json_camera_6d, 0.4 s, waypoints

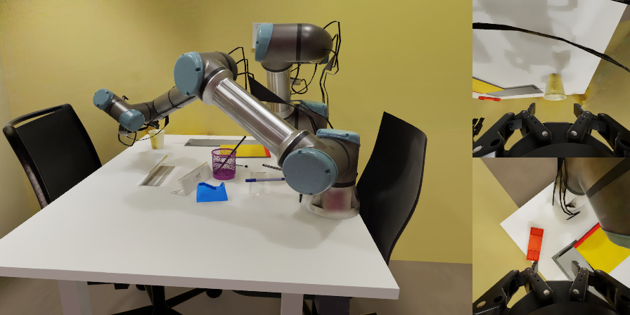R 198 -217 1687, -10 93 34, -67 19 -72, 77. L -379 -136 1552, 32 24 92, -93 -11 35, 87. Camera 443, 0 -96 -30
{"right": {"position": [0.198, -0.217, 1.687], "rotation": [0.735, 0.298, -0.609, -0.671, 0.192, -0.716], "gripper": 0.077}, "left": {"position": [-0.379, -0.136, 1.552], "rotation": [-0.180, 0.965, -0.189, -0.931, -0.105, 0.350], "gripper": 0.087}}

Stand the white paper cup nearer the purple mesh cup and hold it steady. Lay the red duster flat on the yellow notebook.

{"right": {"position": [0.264, -0.159, 1.735], "rotation": [0.616, 0.231, -0.753, -0.788, 0.186, -0.587], "gripper": 0.078}, "left": {"position": [-0.380, -0.136, 1.554], "rotation": [-0.178, 0.965, -0.192, -0.933, -0.104, 0.344], "gripper": 0.088}}
